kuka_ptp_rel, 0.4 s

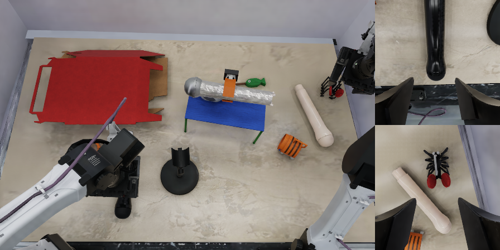R joints -22 127 121 -57 -1 0, 487 -485 128, 44 -16 -88, -35 -94 -1, 70. L joints -40 76 56 -62 -7 -38, 166 167 96, 19 0 -98, -4 -100 0, 65. Camera 13 10 862, 41 -3 -91, 0 -100 3

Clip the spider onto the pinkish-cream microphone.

R: PTP_REL {A1 -0.67, A2 1.76, A3 -4.13, A4 5.62, A5 -2.20, A6 -4.11}
R: GRIP(70.3)
L: GRIP(65.5)
